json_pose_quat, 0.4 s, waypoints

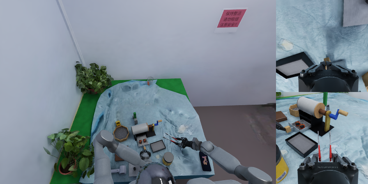R 442 -285 93, 48 65 -59, 81 -58 3, 38. L 385 -14 39, 57 -8 -82, 14 99 0, 4. Camera -54 47 1345, 67 -1 -75, -5 -100 -2
{"right": {"position": [0.442, -0.285, 0.093], "rotation": [0.194, -0.789, -0.415, -0.409], "gripper": 0.038}, "left": {"position": [0.385, -0.014, 0.039], "rotation": [0.303, 0.069, 0.950, -0.021], "gripper": 0.004}}

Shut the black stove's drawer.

{"right": {"position": [0.414, -0.321, 0.028], "rotation": [0.176, -0.820, -0.341, -0.425], "gripper": 0.036}, "left": {"position": [0.429, -0.002, 0.038], "rotation": [0.302, 0.065, 0.951, -0.020], "gripper": 0.003}}
